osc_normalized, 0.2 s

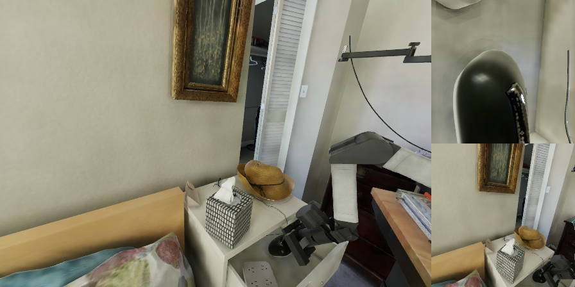R 383 -105 -101, 56 -24 -79, 69 -38 61, 64. Camera 441 535 482, 42 -85 -33, -89 -46 5

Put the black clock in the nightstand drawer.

[-0.018, 0.011, -0.031, 0.017, 0.035, 0.003, -0.98]
